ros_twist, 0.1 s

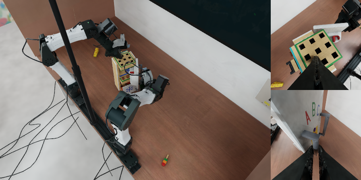R 330 -37 181, 25 88 -40, 96 -27 0, 11. L 295 117 286, 41 -39 -82, -70 -72 -1, 0. Camera -168 -549 1070, 38 44 -81, 76 -65 0

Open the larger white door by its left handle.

right_twist: {linear: {x: 0.018, y: 0.001, z: 0.001}, angular: {x: -0.02, y: 0.03, z: 0.03}}
right_gripper: {position: 0.000}
left_twist: {linear: {x: 0.000, y: 0.000, z: 0.000}, angular: {x: 0.00, y: 0.00, z: 0.00}}
left_gripper: {position: 0.000}
